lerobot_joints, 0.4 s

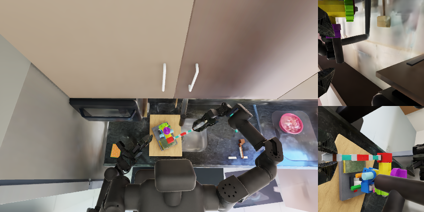R joints -71 -64 84 -90 -39 -9 79, 381 -190 225, -33 68 -65, 91 40 -4, 16. L joints 38 25 7 -126 110 37 -25, 318 96 299, 67 -68 30, -18 24 95, 60. Camera 77 58 1347, 39 -1 -92, 0 -100 1
{"right_j1.pos": -71.1, "right_j2.pos": -64.1, "right_j3.pos": 83.9, "right_j4.pos": -89.7, "right_j5.pos": -39.4, "right_j6.pos": -8.8, "right_j7.pos": 79.2, "right_grip.pos": 17, "left_j1.pos": 38.4, "left_j2.pos": 25.0, "left_j3.pos": 6.9, "left_j4.pos": -126.0, "left_j5.pos": 109.7, "left_j6.pos": 36.7, "left_j7.pos": -25.4, "left_grip.pos": 63}

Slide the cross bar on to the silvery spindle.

{"right_j1.pos": -71.2, "right_j2.pos": -64.3, "right_j3.pos": 84.0, "right_j4.pos": -91.4, "right_j5.pos": -39.3, "right_j6.pos": -7.6, "right_j7.pos": 78.2, "right_grip.pos": 0, "left_j1.pos": 38.4, "left_j2.pos": 25.0, "left_j3.pos": 6.9, "left_j4.pos": -126.0, "left_j5.pos": 109.7, "left_j6.pos": 36.7, "left_j7.pos": -25.4, "left_grip.pos": 63}
